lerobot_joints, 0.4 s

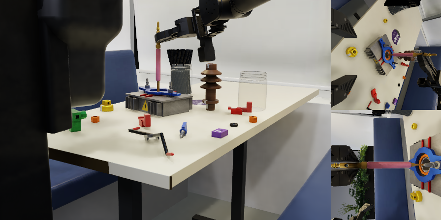R joints -100 -51 111 -109 96 -1 -12, 482 65 260, 25 93 -26, -97 26 0, 13. L joints -60 126 -78 -136 68 4 -36, 311 299 204, 47 -63 -61, -80 -59 -1, 84. Camera -680 -699 297, 83 53 -21, 54 -84 0
{"right_j1.pos": -99.5, "right_j2.pos": -50.6, "right_j3.pos": 110.7, "right_j4.pos": -108.6, "right_j5.pos": 96.0, "right_j6.pos": -1.0, "right_j7.pos": -12.4, "right_grip.pos": 12, "left_j1.pos": -59.7, "left_j2.pos": 126.5, "left_j3.pos": -78.3, "left_j4.pos": -136.5, "left_j5.pos": 67.9, "left_j6.pos": 3.5, "left_j7.pos": -36.3, "left_grip.pos": 78}

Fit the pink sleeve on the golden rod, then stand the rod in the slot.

{"right_j1.pos": -98.6, "right_j2.pos": -50.2, "right_j3.pos": 111.0, "right_j4.pos": -108.0, "right_j5.pos": 96.8, "right_j6.pos": -0.1, "right_j7.pos": -12.4, "right_grip.pos": 0, "left_j1.pos": -59.7, "left_j2.pos": 126.5, "left_j3.pos": -78.3, "left_j4.pos": -136.5, "left_j5.pos": 67.9, "left_j6.pos": 3.5, "left_j7.pos": -36.3, "left_grip.pos": 79}
